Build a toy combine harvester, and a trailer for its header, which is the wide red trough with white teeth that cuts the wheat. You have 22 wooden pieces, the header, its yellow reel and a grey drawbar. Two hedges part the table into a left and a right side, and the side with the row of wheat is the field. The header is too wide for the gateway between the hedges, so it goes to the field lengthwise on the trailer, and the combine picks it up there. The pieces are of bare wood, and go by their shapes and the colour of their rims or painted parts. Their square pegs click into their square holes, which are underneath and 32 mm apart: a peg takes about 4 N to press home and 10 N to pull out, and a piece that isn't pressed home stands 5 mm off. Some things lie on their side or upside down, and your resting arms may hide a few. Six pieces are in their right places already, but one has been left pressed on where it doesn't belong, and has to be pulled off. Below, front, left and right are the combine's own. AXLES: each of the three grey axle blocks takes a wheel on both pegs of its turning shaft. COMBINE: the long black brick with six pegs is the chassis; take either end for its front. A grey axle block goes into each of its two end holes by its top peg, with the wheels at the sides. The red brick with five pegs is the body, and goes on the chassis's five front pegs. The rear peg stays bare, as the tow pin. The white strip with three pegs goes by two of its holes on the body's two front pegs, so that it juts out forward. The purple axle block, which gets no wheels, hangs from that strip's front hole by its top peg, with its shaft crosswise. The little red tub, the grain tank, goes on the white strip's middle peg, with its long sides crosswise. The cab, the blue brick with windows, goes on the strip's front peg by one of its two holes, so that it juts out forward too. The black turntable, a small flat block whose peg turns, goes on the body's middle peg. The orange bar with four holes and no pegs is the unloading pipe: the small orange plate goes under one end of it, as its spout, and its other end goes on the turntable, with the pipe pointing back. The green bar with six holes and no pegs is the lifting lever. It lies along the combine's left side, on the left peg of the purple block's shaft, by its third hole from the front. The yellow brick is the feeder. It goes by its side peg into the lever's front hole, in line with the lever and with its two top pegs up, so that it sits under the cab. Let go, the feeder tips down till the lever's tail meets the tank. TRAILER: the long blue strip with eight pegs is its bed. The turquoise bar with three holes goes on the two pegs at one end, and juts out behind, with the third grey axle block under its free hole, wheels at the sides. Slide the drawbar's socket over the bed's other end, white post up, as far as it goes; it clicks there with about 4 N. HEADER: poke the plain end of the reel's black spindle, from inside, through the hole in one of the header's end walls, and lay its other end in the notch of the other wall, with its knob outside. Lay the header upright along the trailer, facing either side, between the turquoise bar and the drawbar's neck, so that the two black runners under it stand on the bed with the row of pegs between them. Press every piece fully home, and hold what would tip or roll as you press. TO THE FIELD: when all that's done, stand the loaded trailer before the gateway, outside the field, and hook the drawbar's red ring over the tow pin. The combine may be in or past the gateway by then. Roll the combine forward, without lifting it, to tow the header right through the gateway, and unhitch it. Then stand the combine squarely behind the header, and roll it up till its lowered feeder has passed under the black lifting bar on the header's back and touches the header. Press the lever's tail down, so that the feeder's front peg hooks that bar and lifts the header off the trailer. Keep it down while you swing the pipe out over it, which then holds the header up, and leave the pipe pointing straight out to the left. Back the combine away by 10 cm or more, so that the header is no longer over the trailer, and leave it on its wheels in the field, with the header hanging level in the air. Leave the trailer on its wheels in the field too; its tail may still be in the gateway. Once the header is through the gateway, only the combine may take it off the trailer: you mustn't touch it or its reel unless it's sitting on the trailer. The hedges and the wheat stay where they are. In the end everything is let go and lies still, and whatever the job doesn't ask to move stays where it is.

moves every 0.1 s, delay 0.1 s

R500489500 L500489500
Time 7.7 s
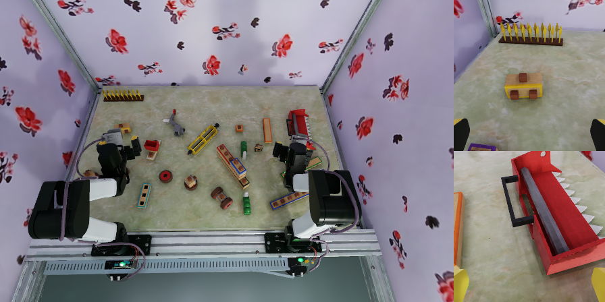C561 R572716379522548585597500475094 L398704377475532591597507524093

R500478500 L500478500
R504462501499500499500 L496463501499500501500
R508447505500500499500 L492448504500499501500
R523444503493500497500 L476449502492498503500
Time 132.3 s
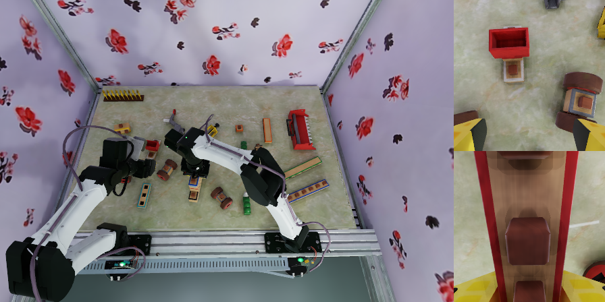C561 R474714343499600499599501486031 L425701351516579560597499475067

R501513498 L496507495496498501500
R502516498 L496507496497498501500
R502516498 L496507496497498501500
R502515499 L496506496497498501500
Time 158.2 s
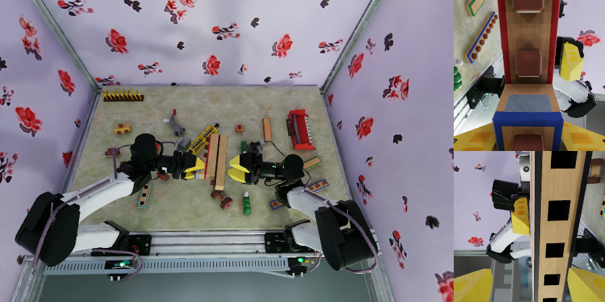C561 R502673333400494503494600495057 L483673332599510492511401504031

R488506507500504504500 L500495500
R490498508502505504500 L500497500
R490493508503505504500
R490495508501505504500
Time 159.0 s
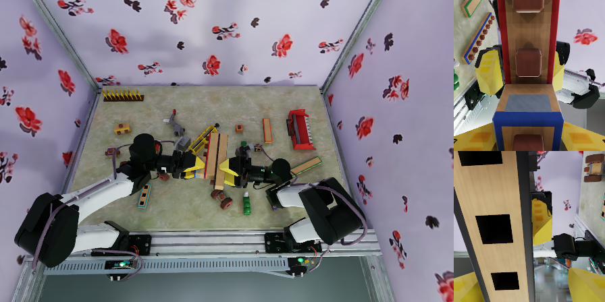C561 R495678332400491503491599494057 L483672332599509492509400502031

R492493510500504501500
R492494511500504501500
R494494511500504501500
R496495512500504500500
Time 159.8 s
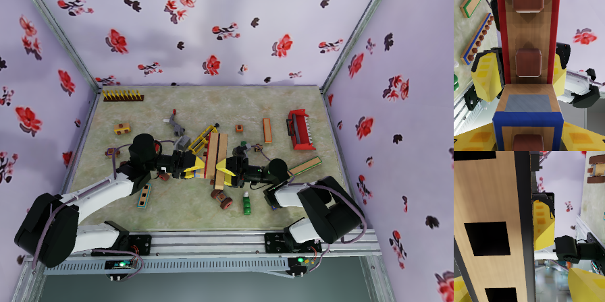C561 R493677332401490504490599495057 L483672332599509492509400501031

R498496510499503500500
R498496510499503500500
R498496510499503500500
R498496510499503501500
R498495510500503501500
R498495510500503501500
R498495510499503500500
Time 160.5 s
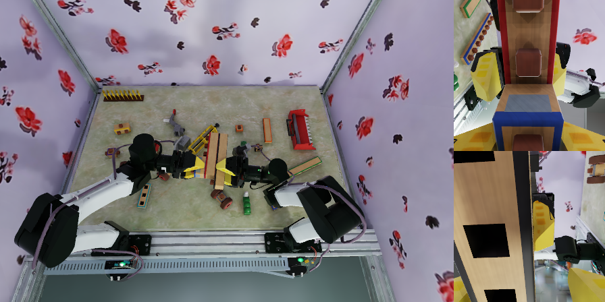C561 R493677332401490504490599495057 L483672332599509492509400501031

R498495510499503500500
R497494513499505501500
R497492516499506501500
R497491518499506501500
R497492517499505501500
R498494514499505500500
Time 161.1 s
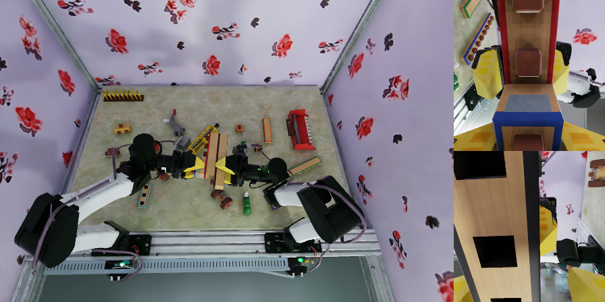C561 R492676334401490505489599496057 L483672332599509492509400501031

R499497509499503500500
R500499506
R500499503499501500500
R500500502
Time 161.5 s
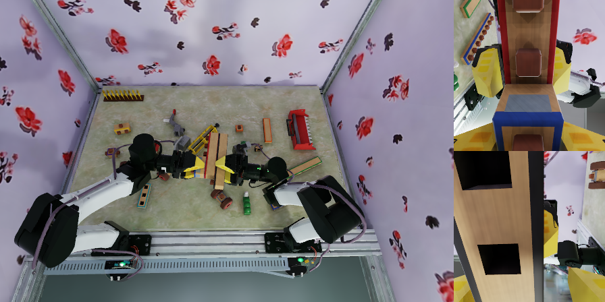C561 R492676334401490506490599495057 L483672332599509492509400501031

R500499502
R500500502
R500500502
R500499502
R500499502
R500500502
R500499502
R500499502
R500499502
R500499502
R500500502
R500499502
R500499502
R500497502500501499500
R500495502501501499500
R500493502502501498500
R500490502504501498500
R500490502503501499500
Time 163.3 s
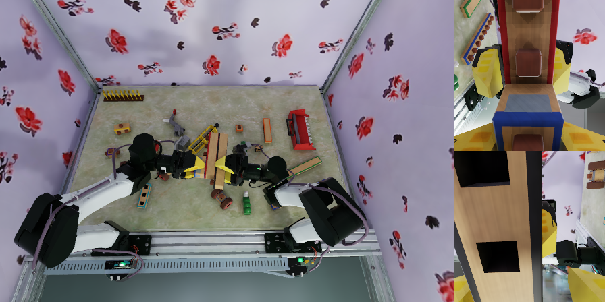C561 R492676334401491506491599495057 L483672332599509492509400501031

R499492503
R499493504
R499492504
R499492504
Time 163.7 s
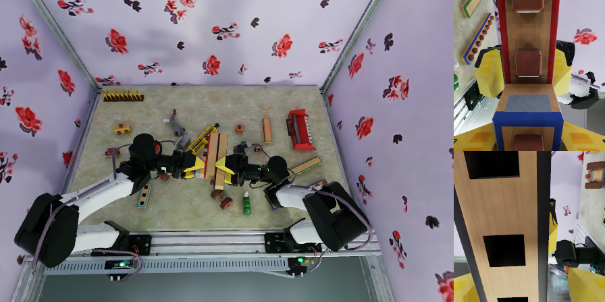C561 R492676334400493506492600496057 L483672332599509492509400501031

R499491504
R499491504
R499491504
R499491504
R499491504
R499491504
R499491503
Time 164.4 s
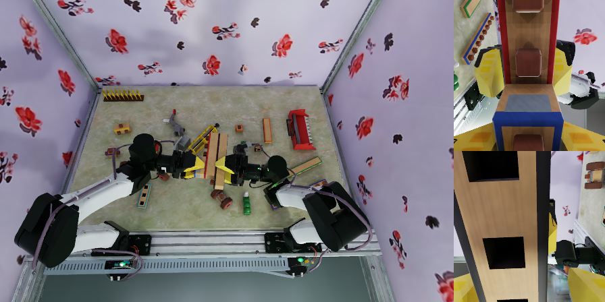C561 R492676334400493506492600496057 L483672332599509492509400501031

R500494502
R501497502
R500499502
hold
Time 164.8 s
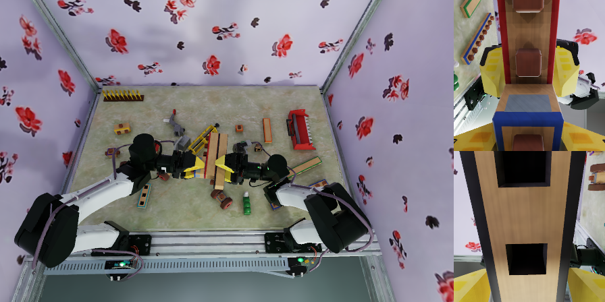C561 R492674334401492506492600497057 L483672332599509492509400501031

R500499502
hold
R500499502
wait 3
R501500501500500500460
R501500501500500500460
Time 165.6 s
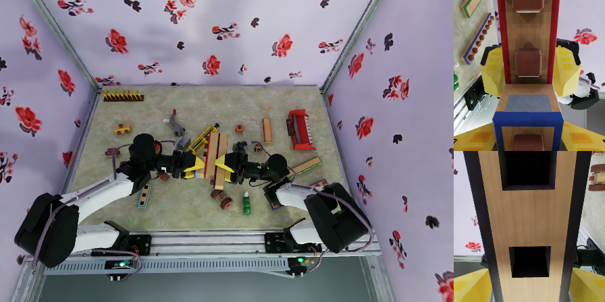C561 R492674334401492506492600497048 L483672332599509492509400501031

R500500500500500500462
R500500499500500500470
R500500500500500500470
R501500500500500500470
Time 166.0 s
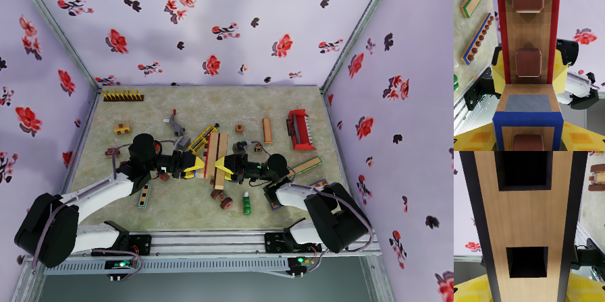C561 R492674335401492506492600498031 L483672332599509492509400501031

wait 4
R502501501 L499500501
R503502502499501499490 L498499502500499500490
R505503503499502499490 L496499504500498500490
R507504504498503499490 L494498506501497500490
R512508506498504499490 L488497513501494499490
R516511508497506498490 L481495520502490499490
R516510508497506498490 L480495521502490499490
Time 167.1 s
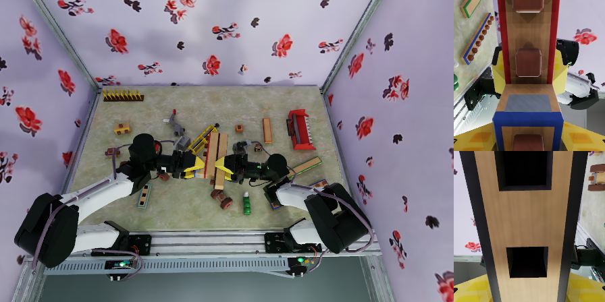C561 R492674335401492506492600497031 L483672332599509492509400501031

R516510508497505498490 L479494521503489499490
R511507505498504499490 L478495517502491499490
R506504503499502500490 L477495513502494499490
R499503496 L483497502501499499490
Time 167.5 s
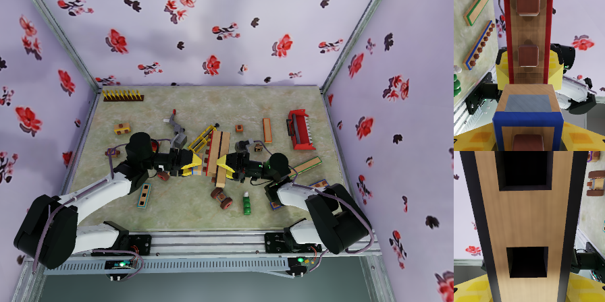C561 R494674337401493510492600497031 L479670336600508499508400500031

R494499491501496500490 L494505488498506501490
R494498491501496501490 L496510484495509502490
R494495493503497502490 L496510482494509502490
R496494495503498502490 L496509486494507502490
